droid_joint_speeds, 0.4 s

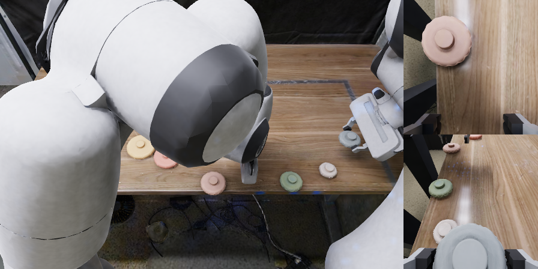R joints 7 23 -36 -134 52 119 -114, 411 -397 105, 0 57 -82, 100 0 0, 62. L joints -59 22 14 -139 -19 161 -72, 359 -78 76, 0 -3 -100, 100 -2 0, 58. Camera -98 54 781, 62 -1 -79, -2 -100 0

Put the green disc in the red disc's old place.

[0.00, 0.00, 0.00, 0.00, 0.00, 0.00, 0.00, 0.74, -0.20, 0.16, -0.02, 0.28, 0.03, -0.12, -0.29, 0.26]
